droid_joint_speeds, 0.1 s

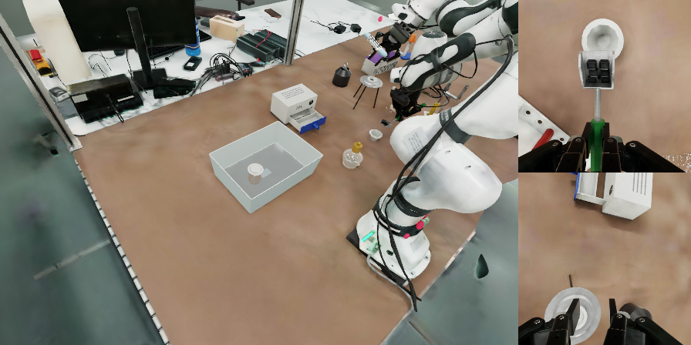R joints 56 21 -9 -106 -4 149 -42, 495 7 239, 32 24 -92, 94 4 34, 37. L joints -107 25 46 -128 -46 144 -104, 273 38 95, -4 -15 -99, 98 -20 -1, 16. Camera -57 1133 788, 48 -45 -76, -62 -78 7

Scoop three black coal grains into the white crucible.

[0.00, 0.00, 0.00, 0.00, 0.00, 0.00, 0.00, 0.58, 0.08, 0.02, -0.10, -0.04, -0.19, 0.10, 0.17, 1.00]
